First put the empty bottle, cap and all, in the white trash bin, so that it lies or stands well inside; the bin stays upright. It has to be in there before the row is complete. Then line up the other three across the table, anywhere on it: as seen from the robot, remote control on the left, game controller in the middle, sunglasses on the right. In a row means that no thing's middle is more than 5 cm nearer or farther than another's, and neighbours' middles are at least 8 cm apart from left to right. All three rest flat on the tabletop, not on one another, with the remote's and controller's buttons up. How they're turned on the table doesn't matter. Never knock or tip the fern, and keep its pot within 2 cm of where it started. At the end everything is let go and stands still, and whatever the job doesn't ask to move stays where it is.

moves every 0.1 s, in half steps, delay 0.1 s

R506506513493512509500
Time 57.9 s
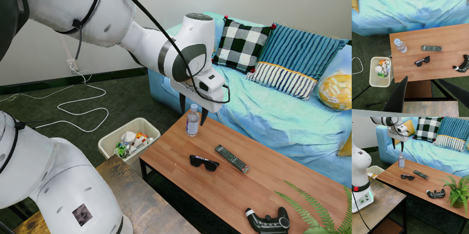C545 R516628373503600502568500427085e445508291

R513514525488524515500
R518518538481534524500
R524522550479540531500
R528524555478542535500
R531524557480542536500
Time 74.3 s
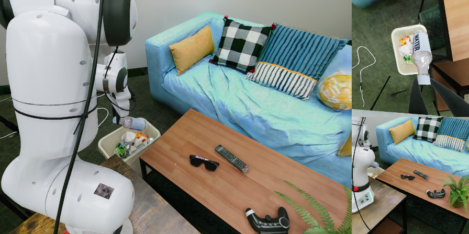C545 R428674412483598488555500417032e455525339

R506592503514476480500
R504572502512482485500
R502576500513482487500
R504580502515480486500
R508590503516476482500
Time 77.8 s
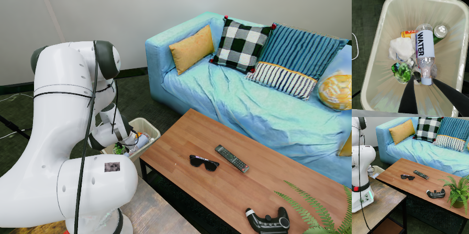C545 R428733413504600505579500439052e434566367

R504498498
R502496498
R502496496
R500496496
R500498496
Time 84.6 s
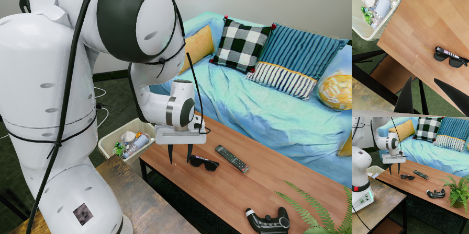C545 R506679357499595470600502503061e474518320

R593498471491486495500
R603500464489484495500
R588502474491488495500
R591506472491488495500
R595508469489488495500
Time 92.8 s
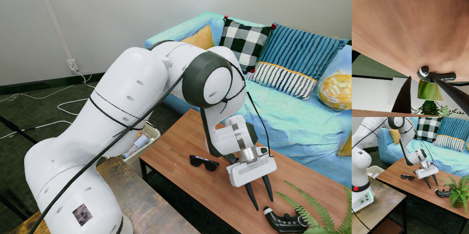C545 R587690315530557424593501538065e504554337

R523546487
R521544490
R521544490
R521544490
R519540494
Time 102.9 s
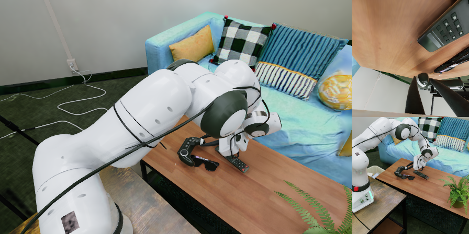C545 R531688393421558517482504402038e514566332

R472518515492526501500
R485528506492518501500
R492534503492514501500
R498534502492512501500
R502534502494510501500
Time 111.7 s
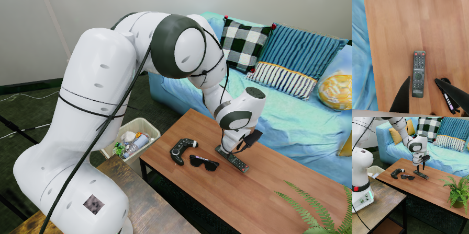C545 R568687374500600499425500434069e489540340

R505498506
R500498504
hold
hold
hold
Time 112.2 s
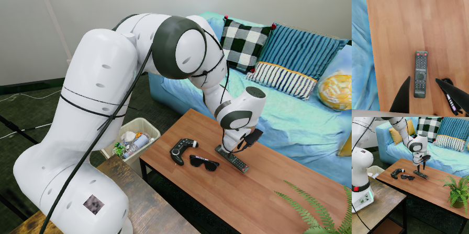C545 R569688375501600500425500433069e490541340

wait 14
R500518500500502500500
R502532498500504500500
R504538498
R508544499
R513544505
R517540510
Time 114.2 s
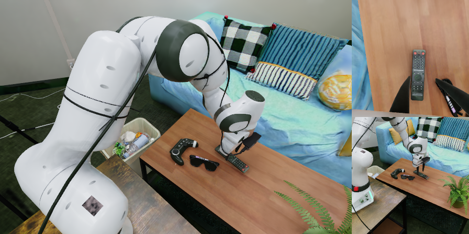C545 R567692373498600499425497434069e491543341

R519534512504504496500
R519530512504504496500
R519528512504504496500
R519526512503502494500
R520526514503502494500
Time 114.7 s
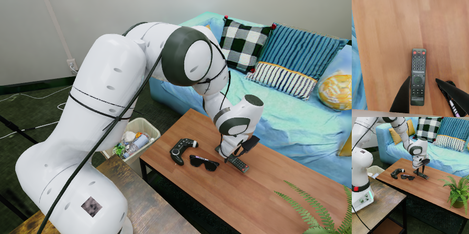C545 R567696373497600498424496435069e493546342

R520528514503502494500
R519522512503502494500
R519518512503502494500
R519514510505502493500
R519510512505502493500
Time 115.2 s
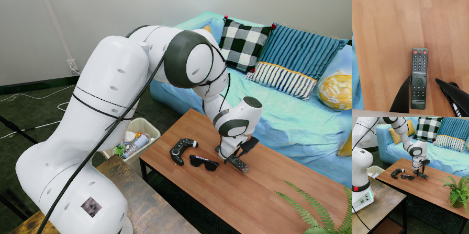C545 R567699373497600498425496434069e494547343

R517510510504502496500
R517508510504502496500
R515508508
R511508505
R506506501
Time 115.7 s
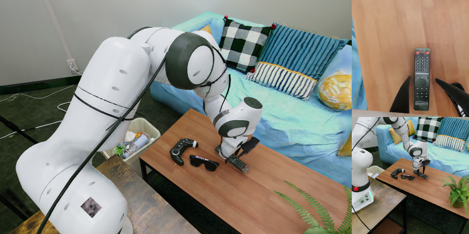C545 R569699374499600499423499436069e494548343

hold
hold
hold
R498496500
R498496500
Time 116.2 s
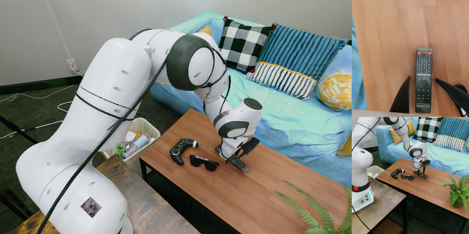C545 R569700375500600500424499435069e495549343

R498496498
R498496498
R498496498
R498496498
R498496498
R498496498
R498496498
R498496498
R498496498
R498496498
R498498498
R498498498
R496498498
R496500498
R496500496500500500494
R496500496500500500494
R496500496500500500488
R498500498500500500488
R498498500500500500488
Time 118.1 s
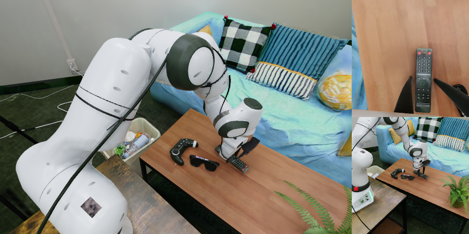C545 R569700375499600500424500435058e495549343

R500498500500500500488
R500500500500500500488
R500500500500500500488
R500500500500500500488
R500500500500500500494
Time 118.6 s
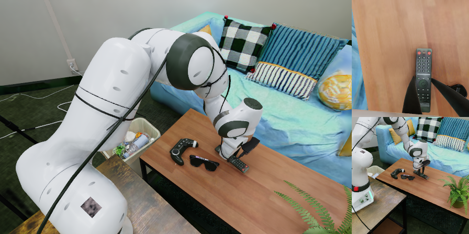C545 R569700375499600500424500435044e495549343

R500500500500500500494
R500480500500500500494
R500458500500500500504
R500440500
R498428500
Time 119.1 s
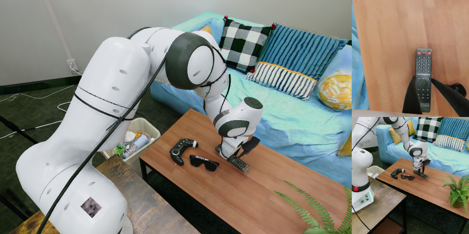C545 R570698375500600501423500436044e494548343

R494444499
R492462497
R491482493
R493496491494498501500
R497500492494498501500
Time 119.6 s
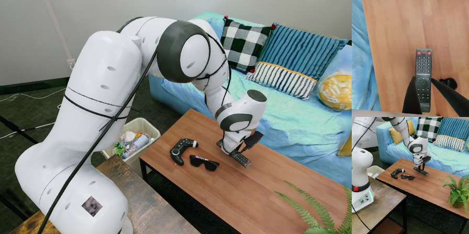C545 R569690376500600502423501436044e491542340

R499498494494498501500
hold
hold
hold
R502498504
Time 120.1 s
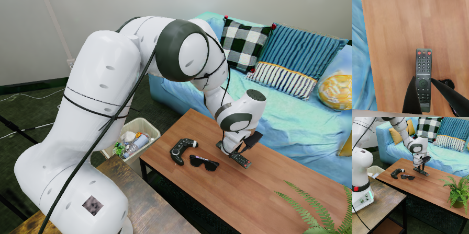C545 R569690374499600500424499435044e491542341

R502498504
R504500504
R504500504
R504500504
hold
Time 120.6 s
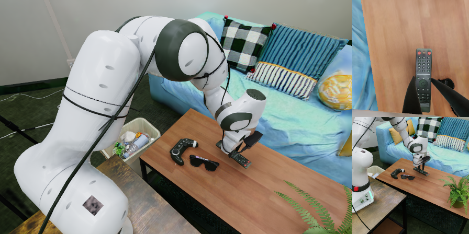C545 R569690374499600500424499435044e491542341

hold
hold
hold
R500504498
R500504498
R500504498
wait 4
R483488506500484500500
R463472514500470500500
R440462525502454500500
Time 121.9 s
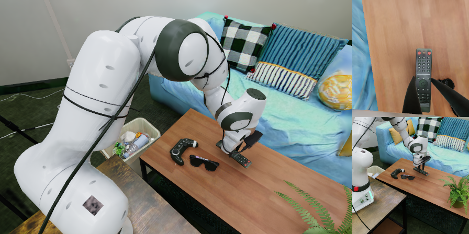C545 R569690375499600499425499433044e490542341

R419452533502446500500
R403450535504442500500
R397454534504440500500
R397464532504440500500
R401472529506440497500
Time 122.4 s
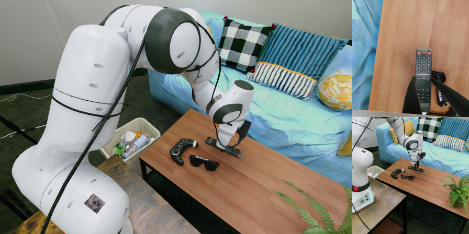C545 R557685381498600498449497414044e485537339

R402480527506440497500
R404484527506440495500
R404484527506440495500
R407484529506440495500
R405484531506438497500
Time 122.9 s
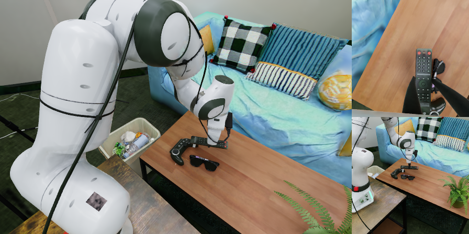C545 R540684388498600498482497402044e480532338

R407482531506438497500
R409482530506438497500
R409482530506440495500
R409484528506440495500
R409484528506440497500
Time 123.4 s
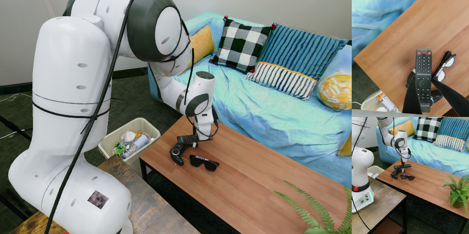C545 R524684394498600497518498402044e476529338

R409484530506440497500
R411484530506440497500
R411484530506438497500
R409486530508438497500
R409488530508438497500
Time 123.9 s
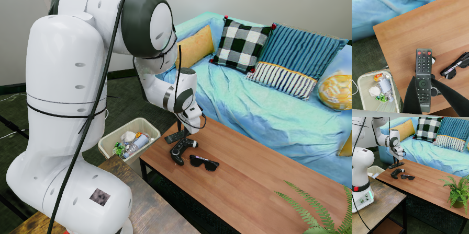C545 R508684400499600497551498414044e471528338

R411492530508440497500
R417512527506450497500
R426526526506464499500
R442532521506474499500
R465544514506484499500
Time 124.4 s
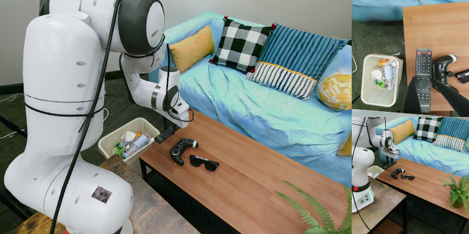C545 R493685406499600497574499432044e468528340

R483548510506488497500
R495546509506492497500
R497540510506492497500
R500532514506494497500
R500526516506494497500
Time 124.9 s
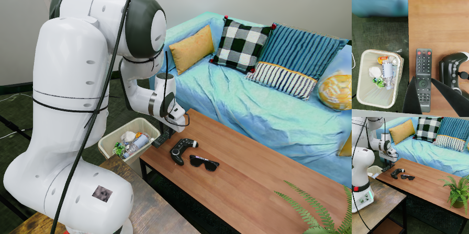C545 R490693405499600497576499435044e468532344

R502524518506494497500
R502520518506494497500
R502520516506494497500
R502522516506494497500
R502516516506494497500
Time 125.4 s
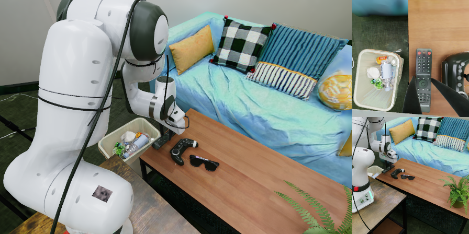C545 R490697405499600498576499435044e469535347

R502512516506494497500
R502506516506494497500
R502502514506494497500
R500502514506494497500
R500502514506494497500
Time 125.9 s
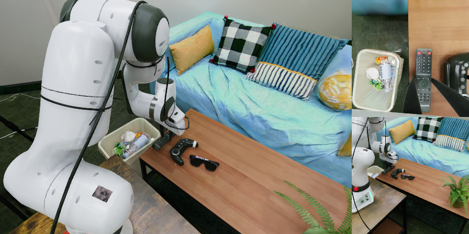C545 R490698406499600498576499435044e470536348

R499502510504494498521
R499502506502496498521
R500502502500498500514
hold
hold
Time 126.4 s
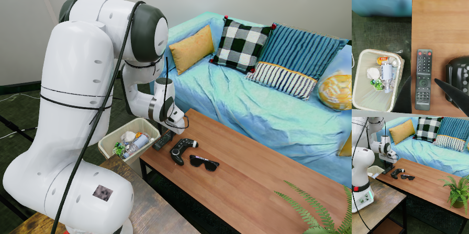C545 R489698407500600500578500437064e469537348

hold
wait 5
R498472500
R498446500
R492404505500502500508
R485368506500500500508
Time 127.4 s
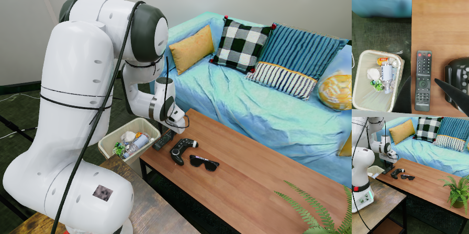C545 R490697409500600500578500437066e469535347

R478354502498500500511
R471354495498502502507
R468378485496502502507
R469402479
R471428475
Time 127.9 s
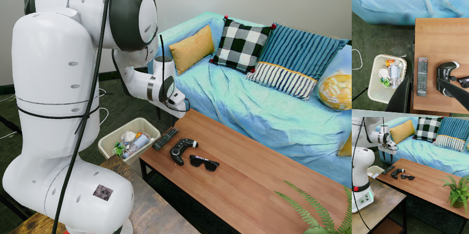C545 R490676414500600501578501438080e464525337

R473446475
R475460477
R477468478
R479476478
R481482478
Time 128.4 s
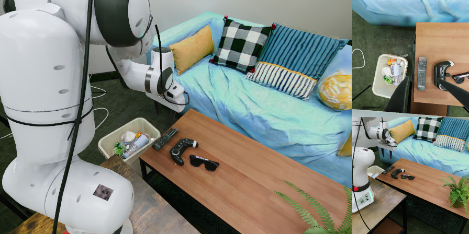C545 R489668414500600501579501439081e462521332

R481484478
R481486478
R481486478
R484486482
R489488487
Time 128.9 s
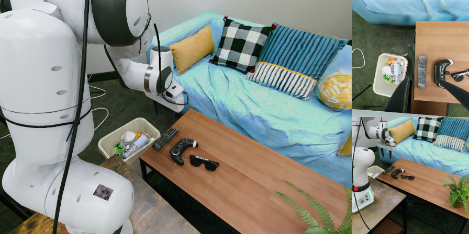C545 R487667412500600500578500438081e462520331

R495492492
hold
hold
R502504502
R502506504
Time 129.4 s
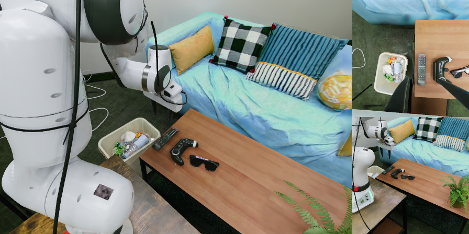C545 R486665410500600500577500437081e461519328

R502504504
R502504504
R502504504
R502504504
R502504504
R502504504
R502504504
R502504504
R503504506
R505502506
R505500506
R505500506
R502500504
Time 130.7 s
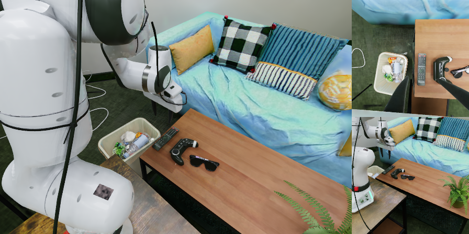C545 R486666410500600499577500437081e461519329

hold
hold
hold
hold
hold
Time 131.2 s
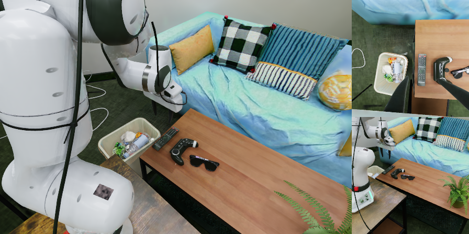C545 R486666411500600499577500437081e461519329

hold
hold
hold
hold
hold
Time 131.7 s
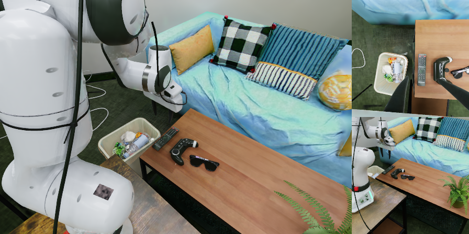C545 R486666411500600499577500437081e461519329

hold
hold
hold
hold
hold
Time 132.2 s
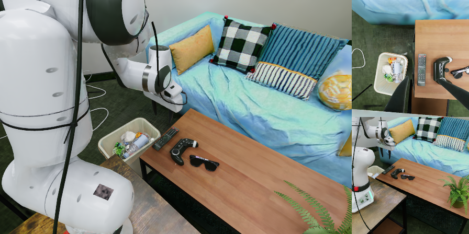C545 R486666411500600499577500437081e461519329

done
